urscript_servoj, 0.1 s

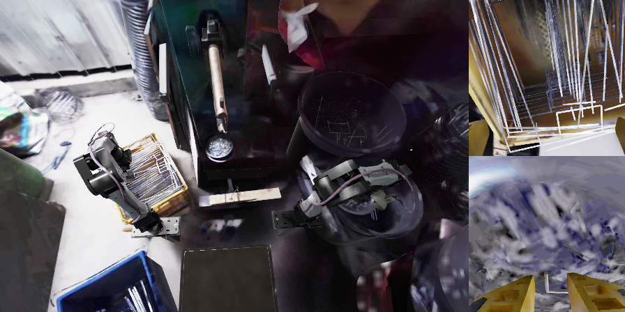R joints -75 87 62 -65 -1 56, 68 -555 460, 2 1 -100, -75 66 -1, 24. L joints 28 104 67 -53 0 -78, 275 458 397, -2 -2 -100, 96 29 -2, 93. Camera -197 -32 1355, 47 -2 -88, -6 -100 -1
servoj([-1.3166, 1.5228, 1.0880, -1.1392, -0.0195, 0.9716]) # right
rq_move(189) # right
servoj([0.4958, 1.8232, 1.1636, -0.9286, 0.0049, -1.3666]) # left
rq_move(3) # left

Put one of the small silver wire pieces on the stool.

servoj([-1.3121, 1.5222, 1.0795, -1.1237, -0.0152, 0.9760]) # right
rq_move(255) # right
rq_move(0) # left
